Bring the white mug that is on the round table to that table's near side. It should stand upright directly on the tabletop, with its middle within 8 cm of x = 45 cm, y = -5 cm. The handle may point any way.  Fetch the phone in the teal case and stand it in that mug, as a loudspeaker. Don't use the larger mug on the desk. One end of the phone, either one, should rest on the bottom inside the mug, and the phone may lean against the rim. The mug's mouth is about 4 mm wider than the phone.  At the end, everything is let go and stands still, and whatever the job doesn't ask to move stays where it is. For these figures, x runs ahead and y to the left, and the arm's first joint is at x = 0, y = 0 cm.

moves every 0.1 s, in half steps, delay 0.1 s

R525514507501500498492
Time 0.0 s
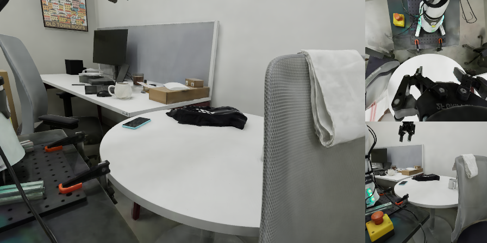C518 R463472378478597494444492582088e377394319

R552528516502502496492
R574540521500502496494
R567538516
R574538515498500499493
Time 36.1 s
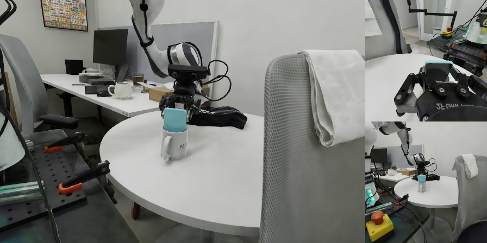C518 R497544402483538409402500519072e443437407

hold
hold
R497496501
R498496499
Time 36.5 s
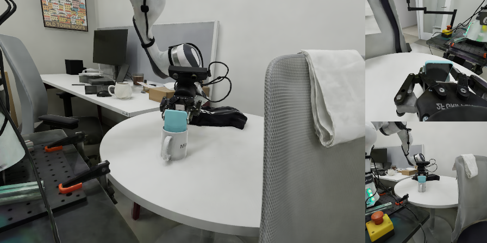C518 R497545403482539410402500519072e444438406

R497496497
R497496497
R497496497
R497496497
R497496497
R497496497
R497496497498500499516
R497496497498500499516
R499496497498500499516
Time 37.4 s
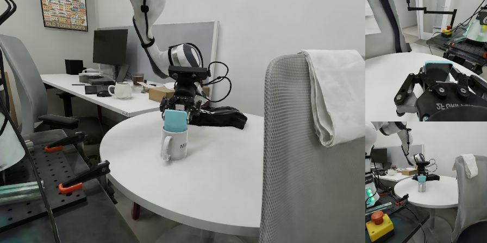C518 R497545403482539410402500519075e444438406

R499496497500500500510
R499496497
R499496497
hold
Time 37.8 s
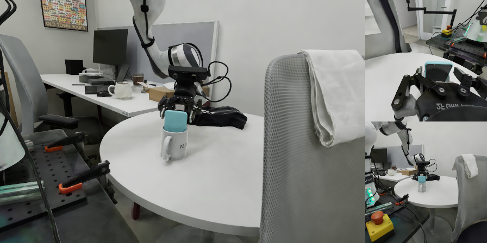C518 R497544403482539410402500519088e444437406

hold
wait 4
R504486517
R508470532
R510440546
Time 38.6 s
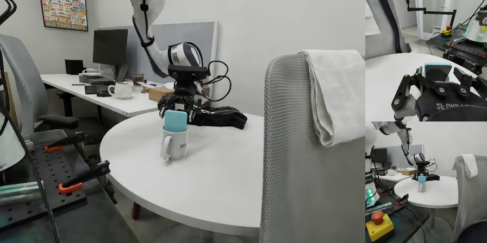C518 R496543403482539410402500520088e444436406

R514418558
R515396555
R515384546
R513414530
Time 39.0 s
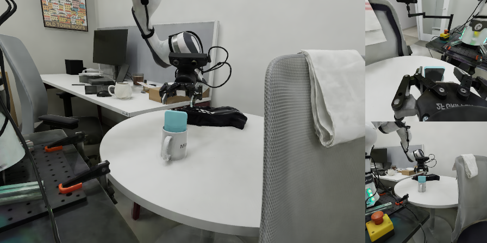C518 R497531410482539410402502521088e442434406

R515450515500496504500
R513482506498496505500
R513500501496494505500
R513504499496494505500
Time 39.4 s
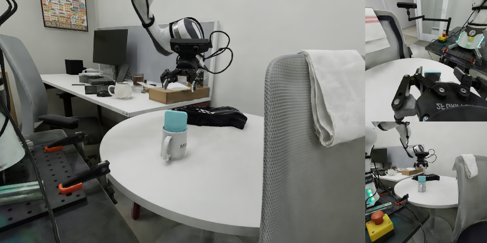C518 R497522412481541411402502521088e441430405

R513504501496494505500
R510506502496496505500
R509504504
R508504506
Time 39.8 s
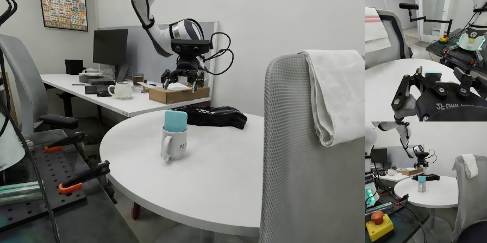C518 R498523412482539410402500519088e441431405

R507502505
R503498503
hold
hold
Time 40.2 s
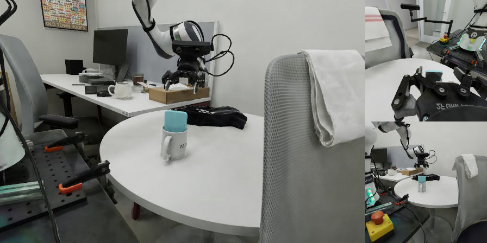C518 R499523413483538409402500519088e442433406

hold
hold
hold
hold
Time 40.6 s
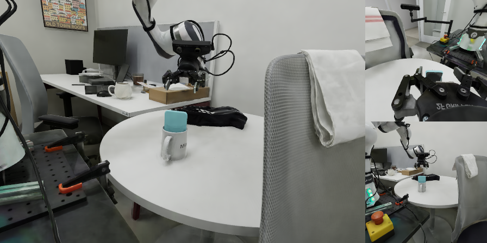C518 R499523413483538409402500519088e442433406

hold
hold
hold
hold
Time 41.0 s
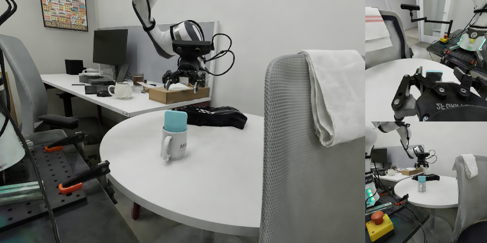C518 R499523413483538409402500519088e442433406

hold
hold
hold
hold
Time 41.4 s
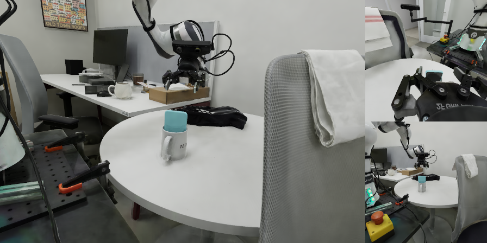C518 R499523413483538409402500519088e442433406

done
